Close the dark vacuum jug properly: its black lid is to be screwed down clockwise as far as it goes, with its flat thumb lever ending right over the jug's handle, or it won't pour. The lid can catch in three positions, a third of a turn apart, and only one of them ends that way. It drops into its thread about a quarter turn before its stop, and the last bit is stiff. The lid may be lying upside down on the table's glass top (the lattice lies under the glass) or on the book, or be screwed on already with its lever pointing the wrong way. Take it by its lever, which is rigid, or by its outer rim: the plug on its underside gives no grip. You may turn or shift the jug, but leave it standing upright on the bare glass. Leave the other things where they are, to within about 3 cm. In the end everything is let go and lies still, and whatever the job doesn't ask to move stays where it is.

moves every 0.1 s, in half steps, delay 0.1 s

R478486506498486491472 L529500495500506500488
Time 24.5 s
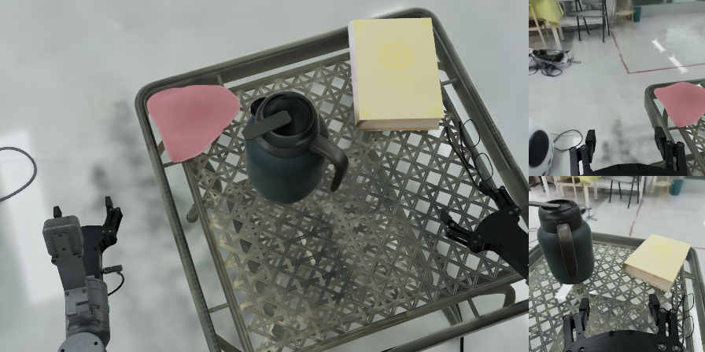C566 R576732344443526578580496560071e615714215 L432737343479528594598499522071e469730205

R457470512495474481473 L560502493502512500488
R448456517496468477482 L577504490502514500492
R444458516496466477500 L577506490502512500500
R446458516496466477500 L577504490502514498500
R446456516496466477500 L577504490502514498500
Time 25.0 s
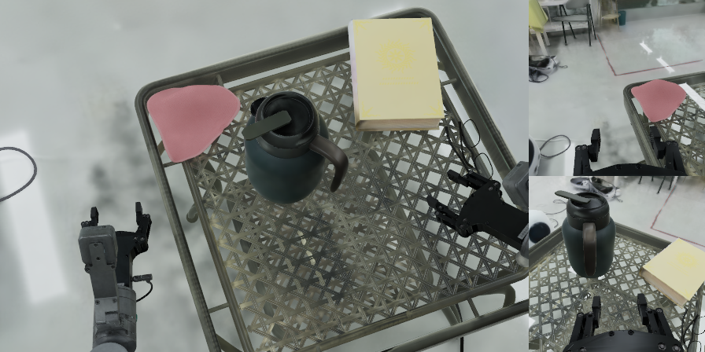C566 R564724347431542559560487579044e628712233 L449738341489526596599499511060e472730201

R446458518496466477500 L575502490502514500500
R446462518496468477500 L578504488500514500500
R443466520496468477500 L576504488502514500500
R441470521496468477500 L577502490502514500500
R464482516498482487500 L546504494500508498500
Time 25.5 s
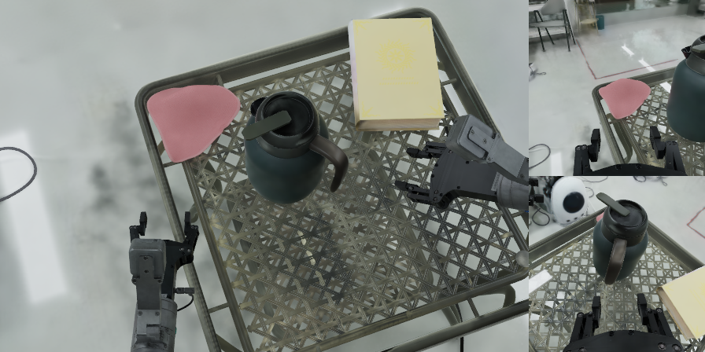C566 R551716351427558537534483593044e638705260 L466738339500524597600500500060e474730196

R463486515498482487500 L546502494500508498500
R444490516493472480500 L561502491502510500500e496498489
R460486517499480486500 L548502493502508500500e494498491
R459488521500484488500 L542504494500508500500
R443500520497478483500 L550502495502510500500
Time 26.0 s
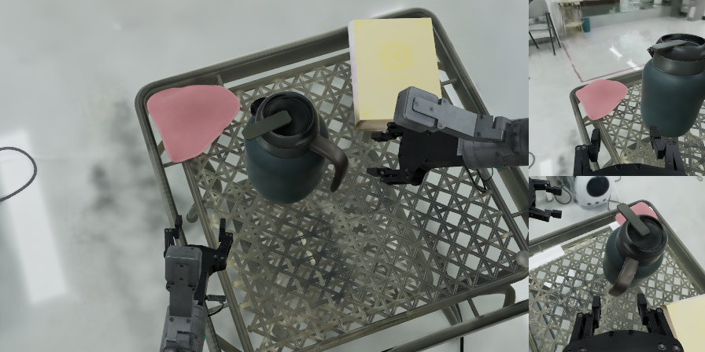C566 R539714354431569520512483598044e635693285 L479738337507523597600500493060e475730194

R448492519498480487500 L548502495502508500500
R443492520498482489500e456462571 L543504498500508500500
R437502523497478485500e443456577 L547504501500508498500
R441502521497478485500 L546502503502508498500
R437500521496480487500 L543502508502508500500
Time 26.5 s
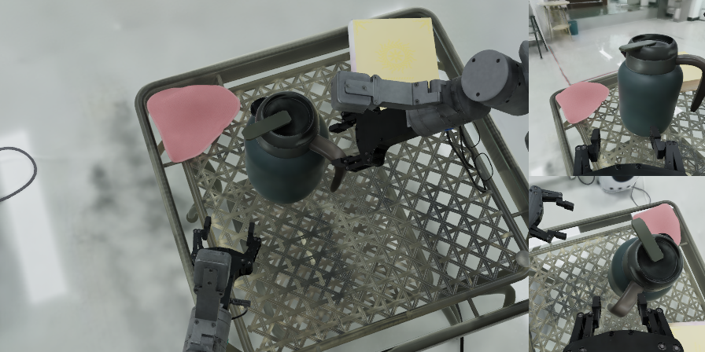C566 R525715359438578505491487599044e621685303 L490739337514522597599499485060e476730195

R433504522497478485500 L544504512500508500500
R434504518497478485500e423448555 L541502512502508500500
R435502520497478485500e423432551 L540504516502508500500e492502523
R442504526499480484500 L537504521500506500500e489504526
R443502520499482486500 L533502520502506500500
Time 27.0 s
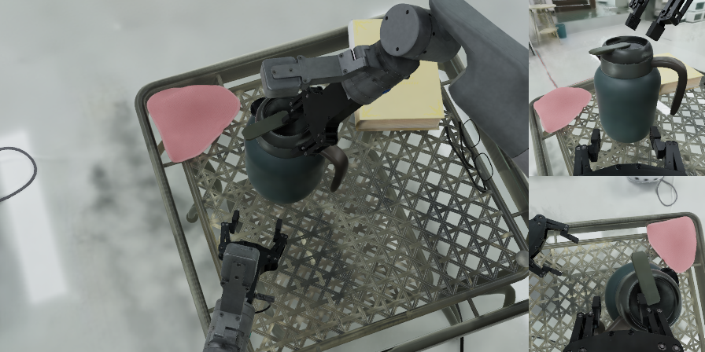C566 R510717363448585492472492596044e604676315 L500740340520521596598500480060e476730198

R467502514500490492500 L520502512
R475502514500492492500 L509502506
R473504511498490491500e443446510
R473502511500490490500
R481502515501492492500 Le485498503
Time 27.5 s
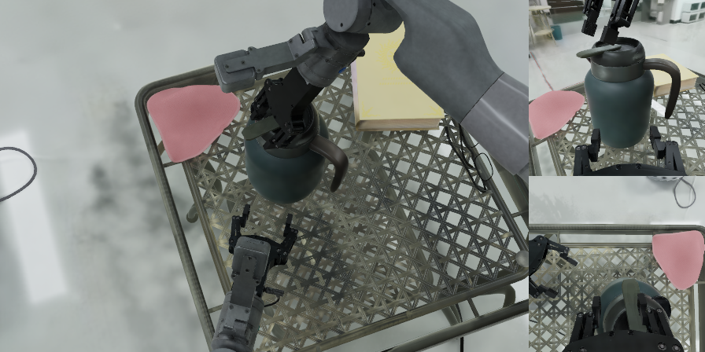C566 R500718367456589484461497592044e587662320 L503741342522520595598500478060e475731201

R484502509501494494500 Le483498505
R488502508501496494500
R489502506499496496500
R491502506499496494500
R492502509501496494500
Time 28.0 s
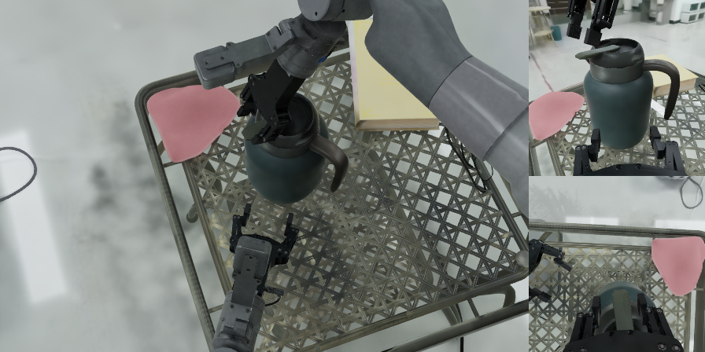C566 R496718368460589481456500590044e576655320 L503740342522520595597500478060e474731201

R494502509503496494500
R499504506
R502502502
hold
hold
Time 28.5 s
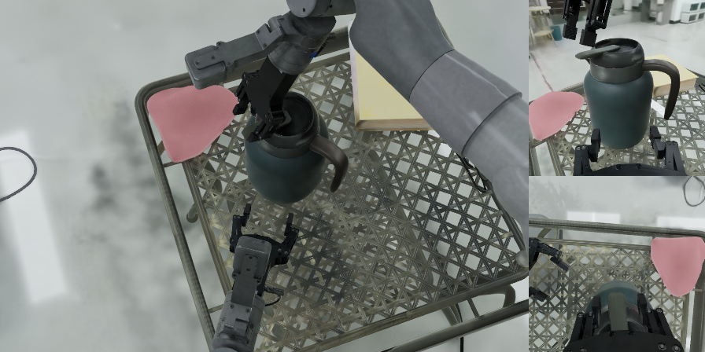C566 R495718369462591481455500589044e570652319 L503741342522520595597500478060e473731201

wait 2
R502512500500498500500
R504524499500496498500
R504530499500496498500
R502526498500496498500
R502522498
R500514498
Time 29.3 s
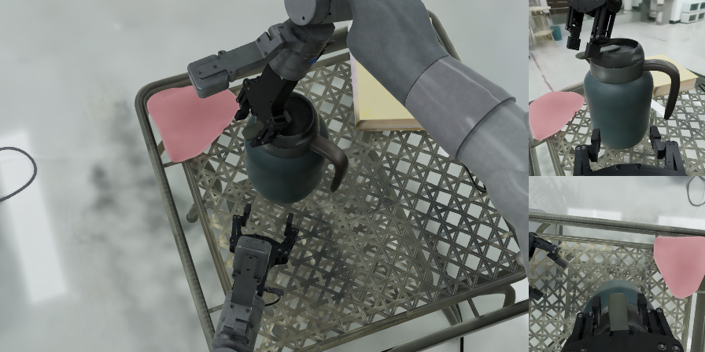C566 R496723368463591480452500588044e569654319 L503741342522520595597500478059e473731201

R502512500500496500500e490496498
R504514501e488496498
R507516505
R504514501500498498500
R500512498
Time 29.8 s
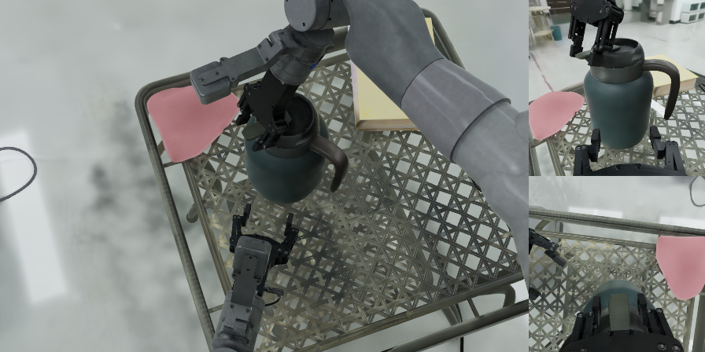C566 R496726368464591480450500587044e568654318 L503741342522520595597500478059e473731201

R500508498
hold
hold
hold
R502502500500500498460
R500500500500500498460
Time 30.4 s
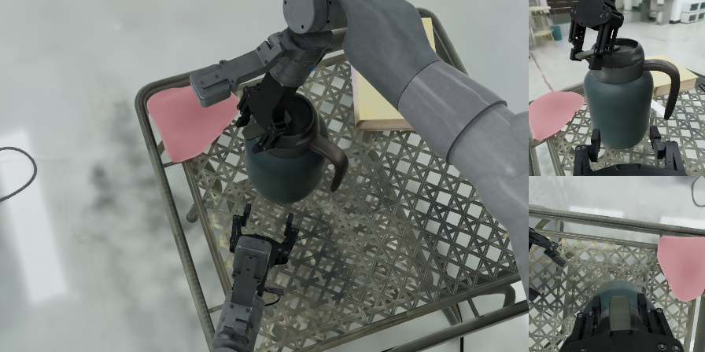C566 R496727368465591479450500587031e567655318 L503741342522520595597500478059e473731201

R498500500500500500468
R500500500500500500476
R500500500500500500476
R500500500500500500476
R497500506500510500490
R494500511500520500490
R495500515502528500490
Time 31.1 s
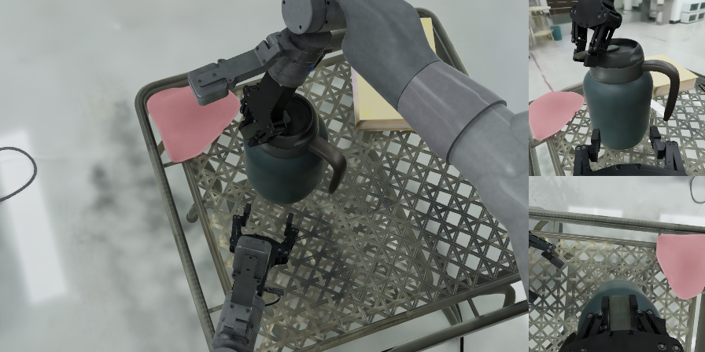C566 R495727369464591481454500589023e568654318 L503741342522520595597500478059e473731201

R496500520502534500490
R498500522500536500490
R498500522500536500490
R500500522500538500490
R502500523500538500490
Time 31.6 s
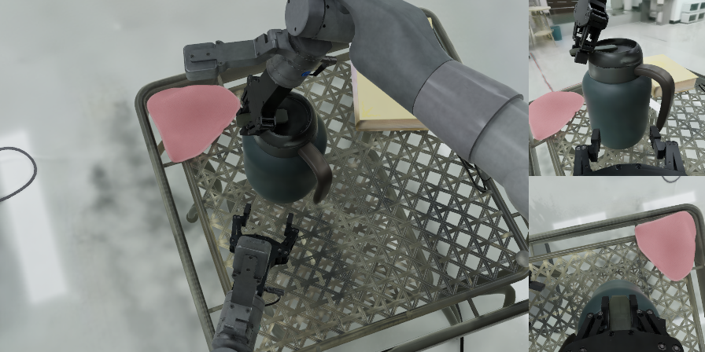C566 R494727375459591496489500599024e574652319 L503741342522520595597500478059e473731201

R502500521500538500490
R502500521500538500490
R504500521500538500490
R504500521498538500490
R507500520498536500490
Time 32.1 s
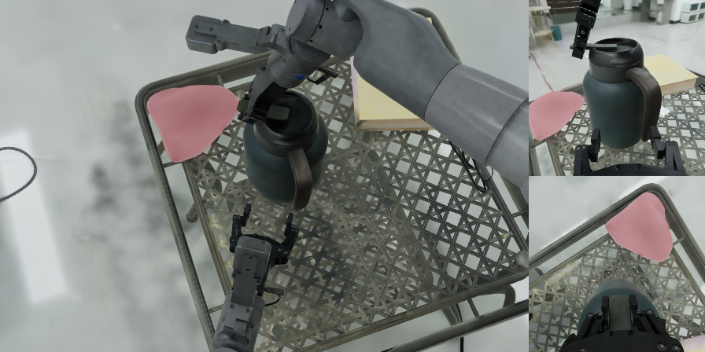C566 R494727380460591509521499598024e578653320 L503741342522520595597500478059e473731201

R507500516500532502490
R504500509500522502490
R504500509500518500490
R504500509500522500490
R504500509500522502490
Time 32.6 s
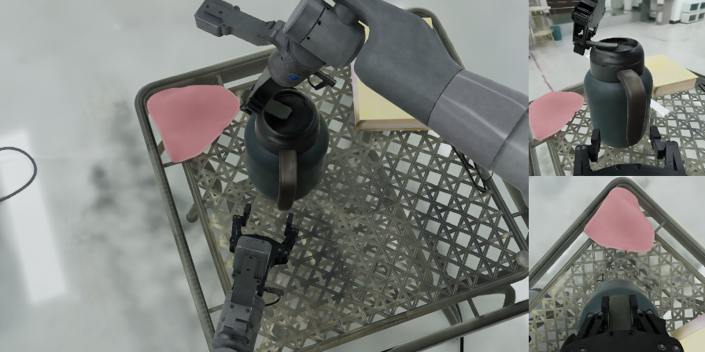C566 R496727385465591520547499588024e580657320 L503741342522520595597500478059e473731201

R506500509498520502490
R506500509498522500490e500500500
R503500505500512500490e500492500
hold
hold
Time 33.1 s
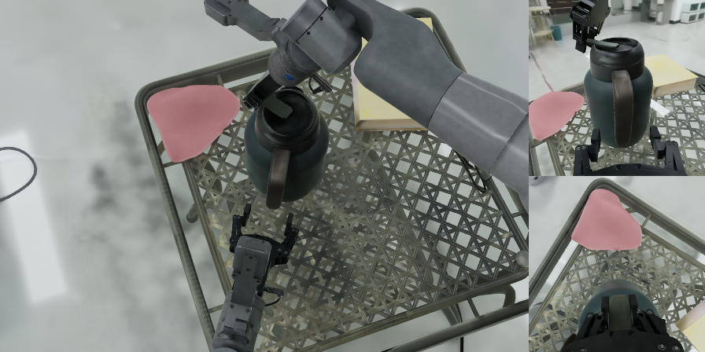C566 R497727387467591524558500582024e580658320 L503741342522520595597500478059e473731201

hold
hold
L505502517500496500487
L510504534500492500487
L513500531500494500492
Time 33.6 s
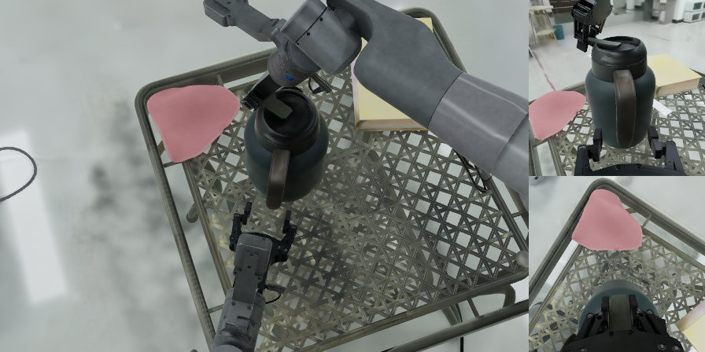C566 R497727387467591524558500582024e580658320 L503741344520521596598500480052e474731203

L510500524
L508502524500496500500
L506500522e489500526
L507500516e480498521
L504502513
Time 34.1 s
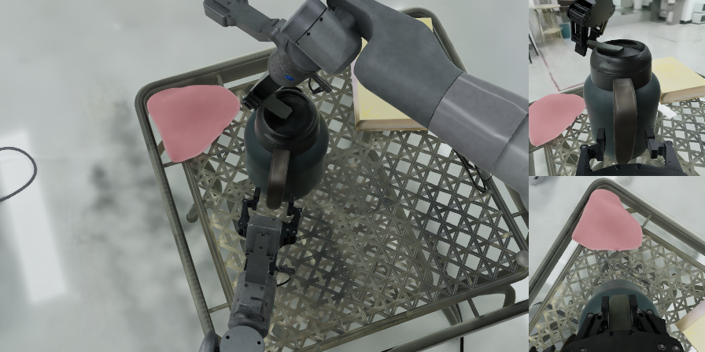C566 R497727386467591524558500582024e580658320 L505742350516521597599500483047e476731209

L504502513
L503500515
L505500515
L506500511e483496517
L505498505e482498511
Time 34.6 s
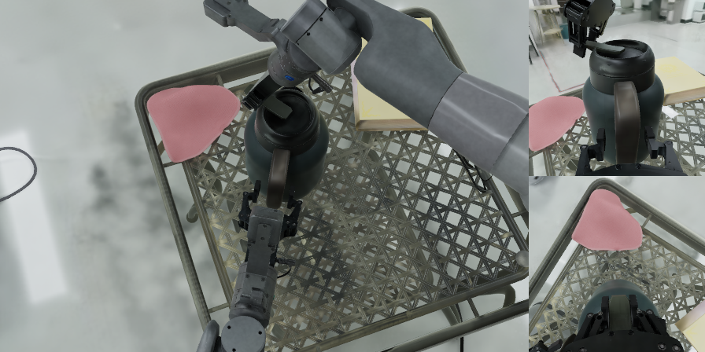C566 R497727386467591524558500582024e580658320 L506742354516521597599499484047e475731213

hold
hold
hold
hold
R500500500500500500514 L500500500500500500460
R500500500500500500505 L500500500500500500460
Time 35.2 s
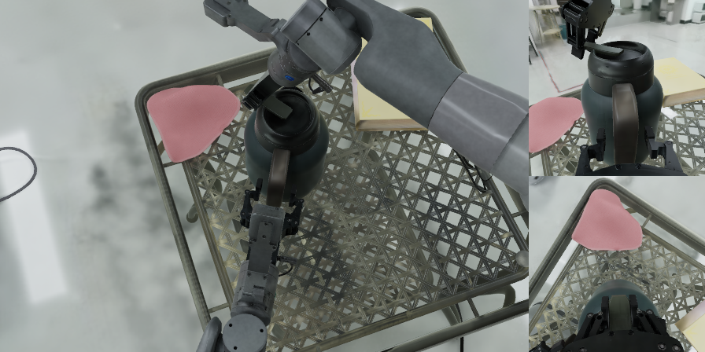C566 R497727387467591524558500582024e580658320 L506742354516520596599500483041e473731214

L500500500500500500466
L500500500500500500474
L500500500500500500474
L500500500500500500474
hold
R500498492498492498500 L496500497500506500490
R497498483495484495500 L493500493500512500490
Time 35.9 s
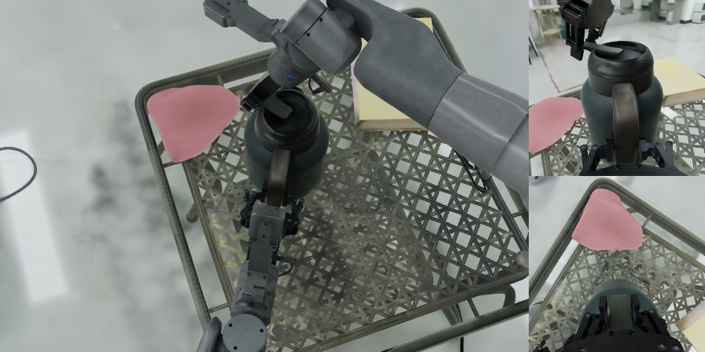C566 R497727386467592523556500583029e580657320 L506742354517520596598500482027e472731214

R496498477495476493500 L488500490500518500490
R493500470496470491500 L488500490500520500490
R494500464494468489500e469458494 L485498491500522500490
R495502460494466487500e465458491 L485496493500524500490
R499502461497464485500 L485494495502524500490
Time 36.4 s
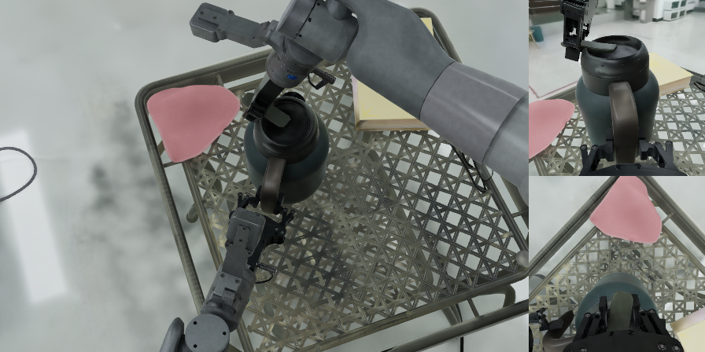C566 R497727380470595511535500594029e576650319 L504743351534521591594500465027e463729213

R500502459497464485500 L482492497502522500490
R502498466501466486500 L482494497502522500490
R504498468500466488500 L482496497500524500490
R505500464500466488500 L482498497500524500490
R505500464501468486500 L484498499500522500490
